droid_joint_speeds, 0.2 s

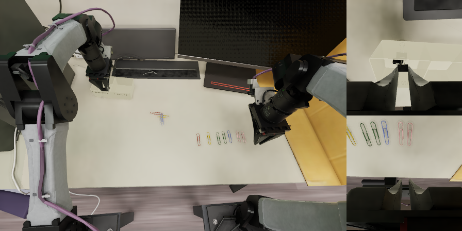R joints -16 88 62 -65 0 -16, 206 -300 97, -1 0 -100, 0 -100 0, 13. L joints -1 148 136 -73 1 3, 482 218 30, 9 -1 -100, -7 -100 0, 19. Camera 57 -5 544, 48 -8 -87, -7 -100 5

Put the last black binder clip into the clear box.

[0.20, 0.05, 0.03, 0.01, -0.02, 0.21, 0.84, 0.00, 0.00, 0.00, -0.01, -0.02, 0.00, 0.64]
